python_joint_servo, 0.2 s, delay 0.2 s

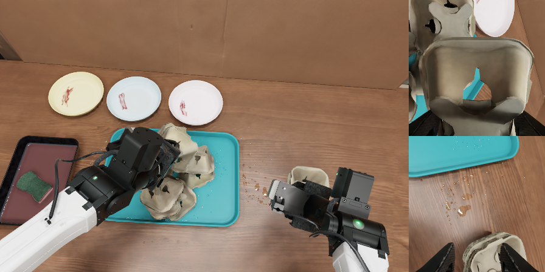R joints -13 64 46 -44 -25 -86, 273 -242 165, 51 31 -80, 86 -27 44, 37. L joints -33 79 59 -24 -6 -85, 340 51 205, 65 -30 -70, 54 -46 70, 58. Camera 51 -42 847, 47 2 -88, 7 -100 2
right.servo_j([-0.232, 1.122, 0.807, -0.769, -0.440, -1.499])
right.gripper.move(0.037)
left.servo_j([-0.574, 1.383, 1.027, -0.423, -0.113, -1.481])
left.gripper.move(0.058)

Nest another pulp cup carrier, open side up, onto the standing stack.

right.servo_j([-0.173, 1.035, 0.795, -0.759, -0.773, -1.273])
right.gripper.move(0.038)
left.servo_j([-0.497, 1.148, 0.770, -0.194, 0.248, -1.383])
left.gripper.move(0.017)
